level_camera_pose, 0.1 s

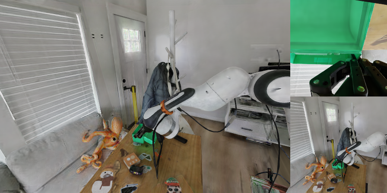R -90 519 649, -67 71 23, -35 -2 -94, 4. Camera 578, -2 36 93, 100 6 0
R477630412433571523465498406004

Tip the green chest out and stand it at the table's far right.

R478632413434571525464500407000
